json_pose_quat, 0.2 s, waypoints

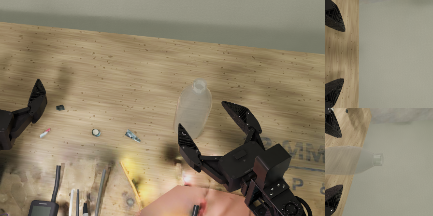R 509 -119 109, 86 47 -18, 48 -88 0, 92. L 594 237 95, 95 -14 -28, -14 -99 0, 92. Camera 157 1 866, 43 -6 -90, -2 -100 6
{"right": {"position": [0.509, -0.119, 0.109], "rotation": [0.157, -0.745, -0.191, -0.620], "gripper": 0.092}, "left": {"position": [0.594, 0.237, 0.095], "rotation": [0.044, 0.797, -0.056, 0.600], "gripper": 0.092}}

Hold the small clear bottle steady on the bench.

{"right": {"position": [0.518, -0.112, 0.107], "rotation": [0.159, -0.744, -0.193, -0.619]}}
